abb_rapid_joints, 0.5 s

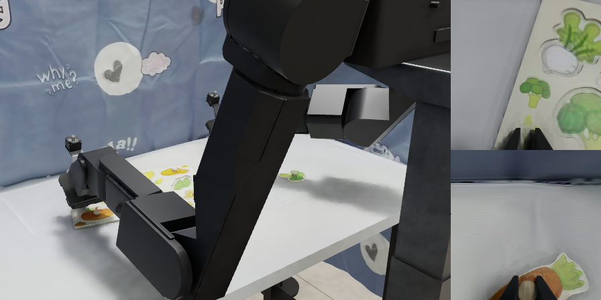R joints -41 11 46 -57 -38 -29 39, 636 -145 17, 70 0 -71, 0 -100 0, 12. L joints 16 -10 1 82 10 -3 -55, 532 274 18, 69 -1 -72, -1 -100 0, 10. Camera -411 609 510, 74 -56 -37, -60 -80 0
T_ROB_R: MoveAbsJ [-41.3,10.9,45.6,-57.2,-38.1,-28.9,38.7], vmax, fine, tool0;
T_ROB_R: g_MoveTo 11.7;
T_ROB_L: MoveAbsJ [16.4,-10.4,1.2,81.6,10.4,-2.8,-54.7], vmax, fine, tool0;
T_ROB_L: g_MoveTo 9.7;

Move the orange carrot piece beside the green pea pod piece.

T_ROB_R: MoveAbsJ [-37.9,14.0,47.2,-73.3,-34.0,-35.8,45.5], vmax, fine, tool0;
T_ROB_R: g_MoveTo 0.0;
T_ROB_L: MoveAbsJ [16.1,-10.4,1.3,81.0,10.7,-2.9,-55.3], vmax, fine, tool0;
T_ROB_L: g_MoveTo 10.2;
